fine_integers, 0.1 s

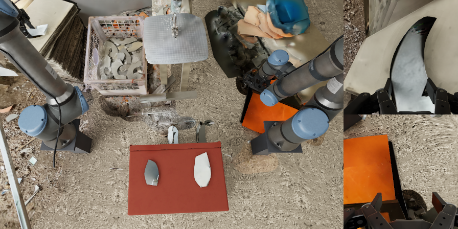R 300 -470 -373, 0 0 -100, 48 88 0, 87. L 545 774 -205, 1 -7 -100, 99 12 0, 60. Camera -257 13 656, 36 -1 -93, 1 -100 1
29977,-46956,-37327,-7776,-30420,-21,8747,54494,77425,-20470,20424,23113,-757,5979

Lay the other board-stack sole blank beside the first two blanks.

29954,-46951,-37340,-7779,-30415,-14,8759,54557,76762,-20356,20594,23068,-721,1904
